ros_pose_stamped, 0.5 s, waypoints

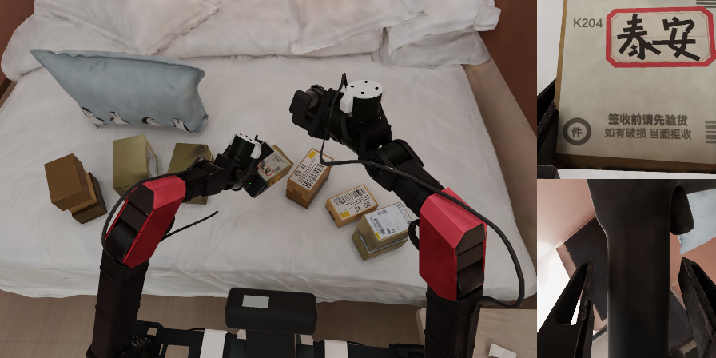R 507 -48 430, 81 51 -27, -50 37 -79, 44. L 448 74 199, 54 -28 -79, -66 -73 -19, 77. Camera 3 -6 919, 52 6 -85, 8 -100 -2
right_pose: {position: {x: 0.5069, y: -0.0479, z: 0.4305}, orientation: {x: -0.550, y: 0.578, z: -0.117, w: 0.591}}
right_gripper: {position: 0.0441}
left_pose: {position: {x: 0.4481, y: 0.0744, z: 0.1988}, orientation: {x: 0.873, y: -0.367, z: 0.321, w: 0.024}}
left_gripper: {position: 0.0773}

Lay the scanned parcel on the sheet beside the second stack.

right_pose: {position: {x: 0.5067, y: -0.0477, z: 0.4307}, orientation: {x: -0.551, y: 0.578, z: -0.117, w: 0.591}}
right_gripper: {position: 0.0000}
left_pose: {position: {x: 0.4733, y: 0.0322, z: 0.2007}, orientation: {x: 0.864, y: -0.309, z: 0.392, w: 0.063}}
left_gripper: {position: 0.0368}
